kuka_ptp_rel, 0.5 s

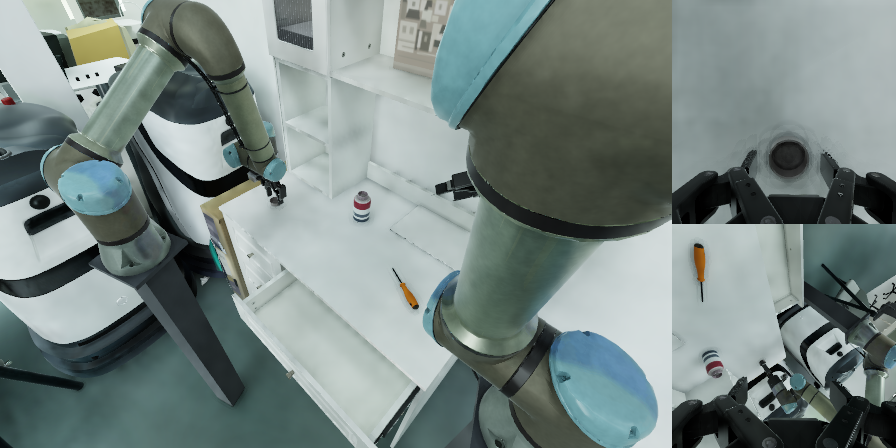R joints 70 -107 138 -97 -40 -77, 332 -203 434, 0 81 -59, -73 40 55, 88. L joints 75 -35 112 -168 -91 5, 550 440 25, 0 0 -100, 33 95 0, 69. Camera -261 -226 870, 65 31 -70, 43 -90 0

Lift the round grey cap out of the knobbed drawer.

R: GRIP(87.5)
L: PTP_REL {A1 -0.03, A2 0.67, A3 -0.18, A4 -0.49, A5 0.00, A6 -0.03}
L: GRIP(69.6)
